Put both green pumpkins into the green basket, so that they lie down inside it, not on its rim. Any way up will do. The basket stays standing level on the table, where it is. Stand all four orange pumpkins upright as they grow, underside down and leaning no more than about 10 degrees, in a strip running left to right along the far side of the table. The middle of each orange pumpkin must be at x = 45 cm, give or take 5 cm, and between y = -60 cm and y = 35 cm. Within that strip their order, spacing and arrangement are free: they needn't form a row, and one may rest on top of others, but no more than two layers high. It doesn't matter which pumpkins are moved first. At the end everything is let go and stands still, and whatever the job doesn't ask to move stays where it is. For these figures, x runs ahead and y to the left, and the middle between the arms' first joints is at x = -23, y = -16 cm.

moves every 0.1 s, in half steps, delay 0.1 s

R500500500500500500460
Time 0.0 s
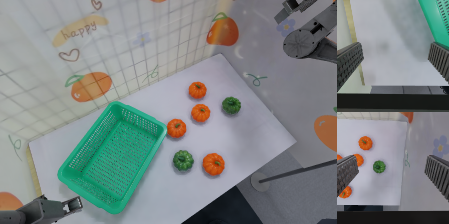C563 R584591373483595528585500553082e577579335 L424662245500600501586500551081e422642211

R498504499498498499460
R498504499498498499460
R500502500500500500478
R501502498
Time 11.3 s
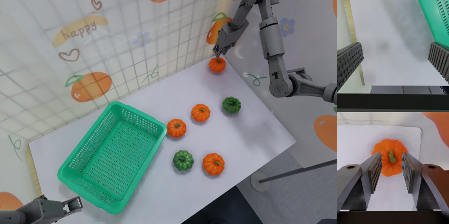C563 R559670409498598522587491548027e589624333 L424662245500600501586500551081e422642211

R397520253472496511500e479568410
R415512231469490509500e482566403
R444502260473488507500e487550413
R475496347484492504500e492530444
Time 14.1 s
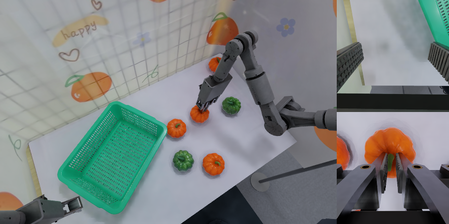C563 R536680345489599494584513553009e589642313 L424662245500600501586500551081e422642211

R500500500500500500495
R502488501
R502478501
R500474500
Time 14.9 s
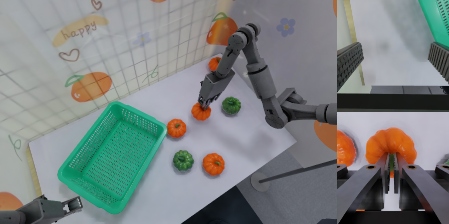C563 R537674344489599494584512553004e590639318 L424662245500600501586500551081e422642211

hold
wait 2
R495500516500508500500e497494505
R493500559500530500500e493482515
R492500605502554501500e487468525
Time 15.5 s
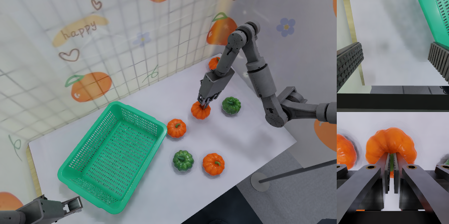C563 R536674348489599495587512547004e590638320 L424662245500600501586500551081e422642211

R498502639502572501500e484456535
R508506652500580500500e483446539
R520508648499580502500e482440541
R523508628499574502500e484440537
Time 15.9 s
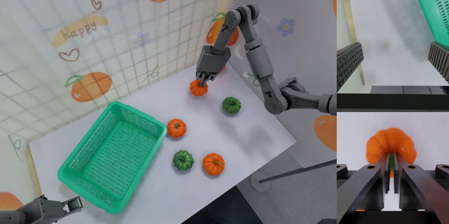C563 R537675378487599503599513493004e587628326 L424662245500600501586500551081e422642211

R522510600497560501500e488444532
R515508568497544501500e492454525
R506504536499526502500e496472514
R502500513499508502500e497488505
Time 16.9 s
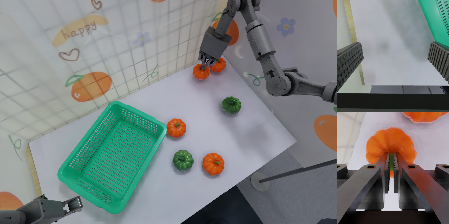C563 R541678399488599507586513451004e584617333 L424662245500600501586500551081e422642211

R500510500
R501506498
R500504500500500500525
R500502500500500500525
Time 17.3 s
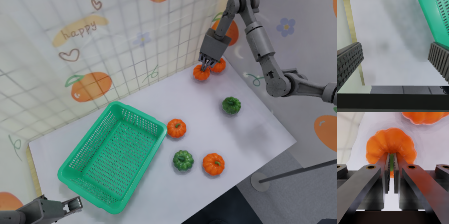C563 R542679399489599507586513451007e585618333 L424662245500600501586500551081e422642211

R500500500500500500519
R500500500500500500505
R500488500
R500476500
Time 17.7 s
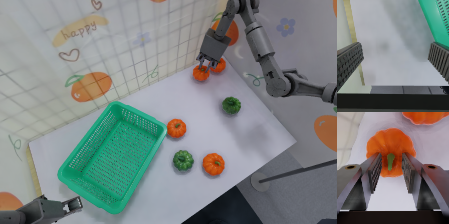C563 R542679399489599507586513451028e585618333 L424662245500600501586500551081e422642211

R498484499
R499484502e508496510
R500474500e507492511
R503472502
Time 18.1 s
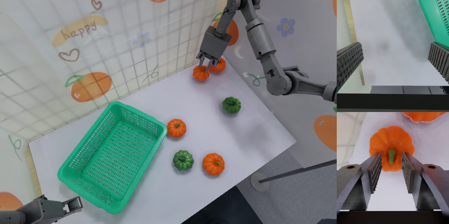C563 R541675398488599506587513452028e585617334 L424662245500600501586500551081e422642211

R499472502
R499480502
R499492502
hold
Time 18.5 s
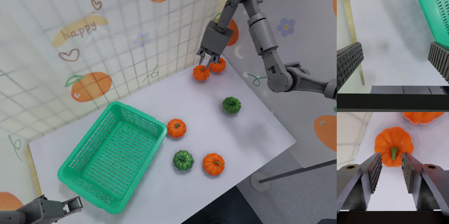C563 R541670398488599506587513452028e584615334 L424662245500600501586500551081e422642211

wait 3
R506502494499504497500e499504497
R521506485500512493500e501516491
R537508469500524488500e501532482
R551512451498536485500e504544474
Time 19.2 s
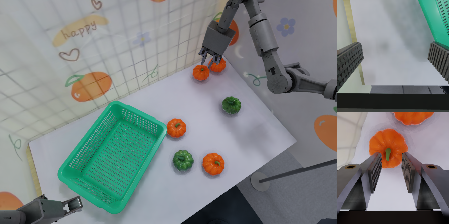C563 R545671396493599507583510445028e585617333 L424662245500600501586500551081e422642211

R557512436500544481500e506552466
R559510421502550480500e507560457
R557508410503552483500e509562454
R553506404506552487500e511560451
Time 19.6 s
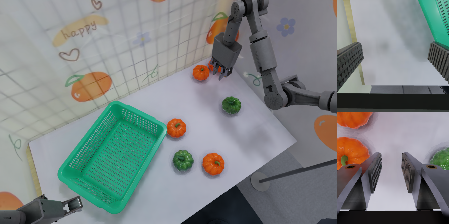C563 R558672381509599506558500418028e586628326 L424662245500600501586500551081e422642211

R547504400506552490500e513556452
R538504402505546491500e512546456
R533502415503538495500e509538461
R523502435502530497500e507526469
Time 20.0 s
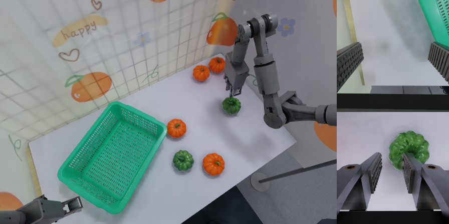C563 R567673360518598505523501403028e588639317 L424662245500600501586500551081e422642211

R511502462501516498500e504516481
R504500486e501506494
hold
hold
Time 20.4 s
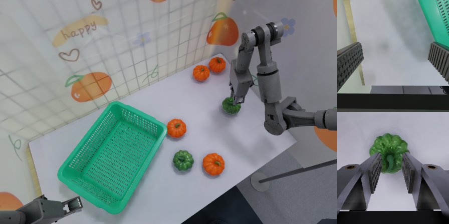C563 R570673353520598503512501401028e589642313 L424662245500600501586500551081e422642211

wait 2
R497514501e501506491
R495542501e505516480
R494546499e506518478
R498522496e503508488
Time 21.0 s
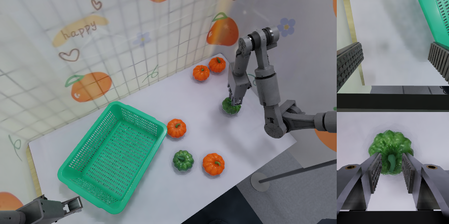C563 R569678353520598504512502401028e590644311 L424662245500600501586500551081e422642211

R501504498
hold
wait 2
R497506501500500500495
R497512501500500500495
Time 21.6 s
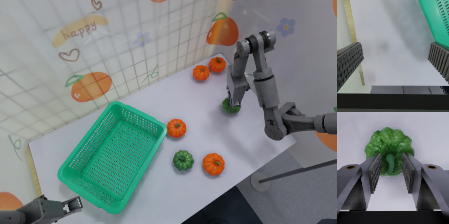C563 R569680353520598504512501401027e590645310 L424662245500600501586500551081e422642211

R500508500500500500495e522508518
R500504500500500500493e526506527
R505502503501500498495
R502500501501500498493
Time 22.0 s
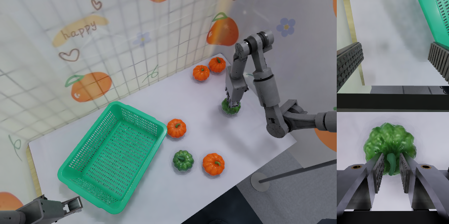C563 R568681353519598504512501401019e593645312 L424662245500600501586500551081e422642211

R502502501500500500493
R502502501500500500495
R500500500500500500495
R501500498500500500495
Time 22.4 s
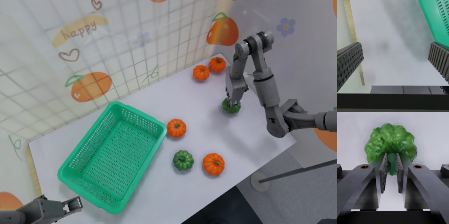C563 R568681353519598504512502401011e593646312 L424662245500600501586500551081e422642211

R501502498500500500495
R500502500500500500495
R500488500500500500495
R501476498500500500495
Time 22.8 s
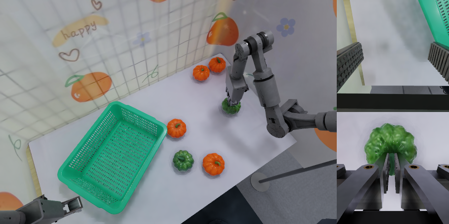C563 R568681353519598504512502401007e593645313 L424662245500600501586500551081e422642211

R501484503500500500495
R499484502500500500507e513492529
R500476500e514488534
R501472505
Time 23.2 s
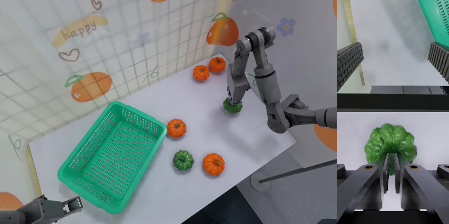C563 R568677352520598503512501401007e594644316 L424662245500600501586500551081e422642211

R501484503
R499494502
hold
hold
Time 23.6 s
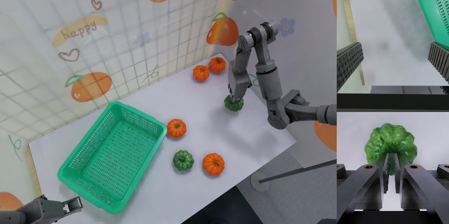C563 R568674353520598503512501401007e593642318 L424662245500600501586500551081e422642211

R487496502502492501500e497496501
R452486506504472505500e486484503
R405472510506444509500e471468506
R363458506512422512500e459454506
R331446489514406511500e452440506
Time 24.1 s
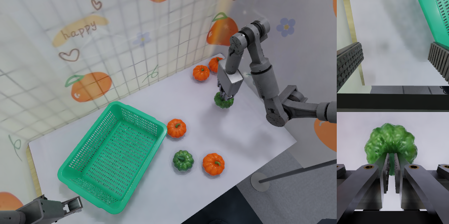C563 R554670355513598513542507410007e590637319 L424662245500600501586500551081e422642211

R311436465518392509500e448428506
R307430440522388506500e447420503
R318432418522388502500e449414499
R336440403524394498500e451412496
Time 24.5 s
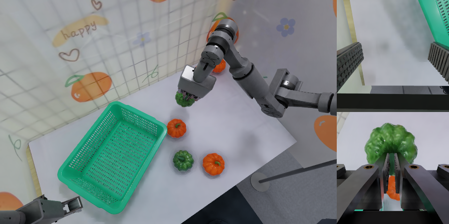C563 R513657345489595528594519473007e579622320 L424662245500600501586500551081e422642211

R361450397524404496500e457412493
R390460403522414495500e464418490
R414470418519428495500e472428488
R438478437518444494500e477438488
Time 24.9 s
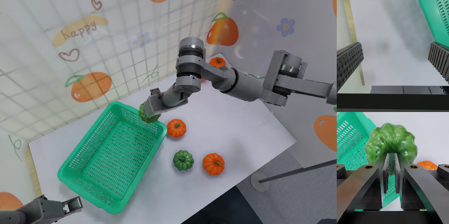C563 R484648323471591529588514545007e570605319 L424662245500600501586500551081e422642211

R457484455514462497500e483452490
R477490477508480498500e491472495
R492496493503492499500e497490498
hold
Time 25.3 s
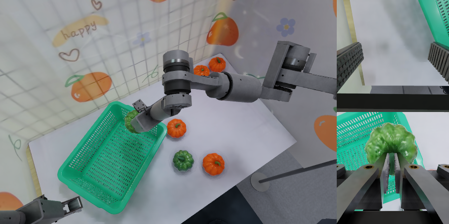C563 R476645315466590528575508566007e567596317 L424662245500600501586500551081e422642211

hold
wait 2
R492518498503498499500e499506495
R474566489504492500500e496522484
R461616479505484499500e497538475
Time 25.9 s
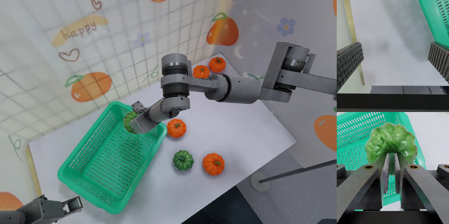C563 R474649314465589528573507568007e567597316 L424662245500600501586500551081e422642211

R462640477507480497500e496544467
R470626480507482497500e498540468
R485584486505490499500e497526477
R498534492e500510493
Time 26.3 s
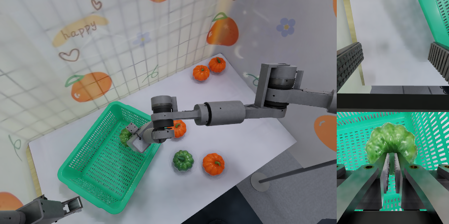C563 R466675311462588528563503577007e567605310 L424662245500600501586500551081e422642211

R501506498
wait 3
R501502498
R500504500
R500504500
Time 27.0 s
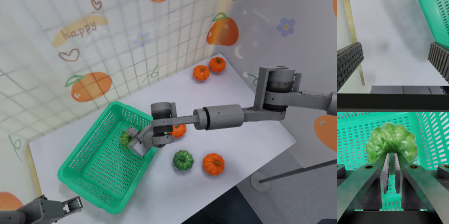C563 R466677310462588528563502578007e567606309 L424662245500600501586500551081e422642211

R501506498
R500504500e500488504
R500504500e499484506
R499504502
